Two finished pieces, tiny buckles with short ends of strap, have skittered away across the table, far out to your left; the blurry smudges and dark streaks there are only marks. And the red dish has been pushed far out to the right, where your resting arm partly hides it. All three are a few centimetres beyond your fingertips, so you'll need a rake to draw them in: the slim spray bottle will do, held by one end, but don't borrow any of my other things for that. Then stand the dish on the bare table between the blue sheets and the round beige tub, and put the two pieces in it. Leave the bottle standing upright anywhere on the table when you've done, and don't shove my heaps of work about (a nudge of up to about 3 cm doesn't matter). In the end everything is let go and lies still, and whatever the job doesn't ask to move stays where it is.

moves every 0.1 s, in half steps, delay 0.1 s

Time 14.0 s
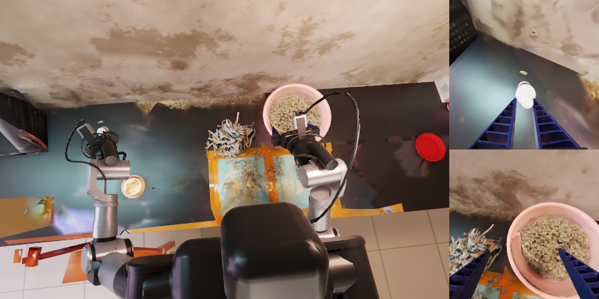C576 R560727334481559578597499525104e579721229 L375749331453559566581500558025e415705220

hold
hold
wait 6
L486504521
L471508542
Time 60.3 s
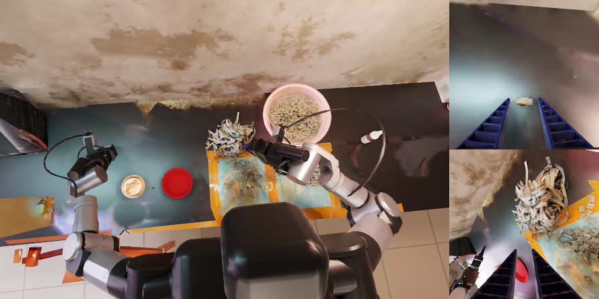C576 R522741314448574542563567460024e614698251 L371778325485571568598500521044e407695227

L501510492
L501508490
L503508490
L503510490
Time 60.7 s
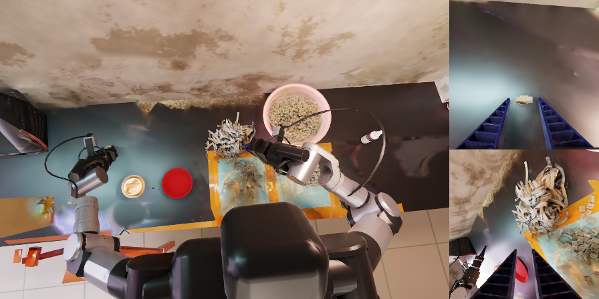C576 R522741314448574542563567460024e614698251 L371779324485571569598500521044e408695226

L501510490498500500470
L500500500500500500470
L500500500500500500482
L500500500500500500492
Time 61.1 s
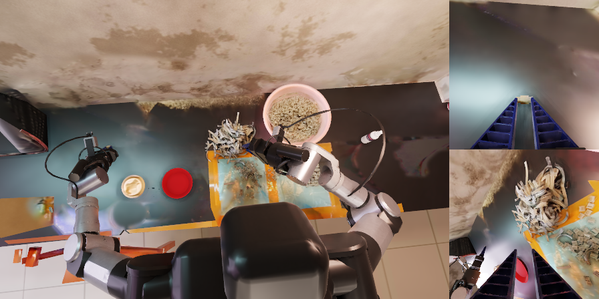C576 R522741314448574542563567460024e614698251 L371779325485571569598500521022e407695225

L500502498500500500492
L510476495500500500492
L521450490
L546428479498502500490
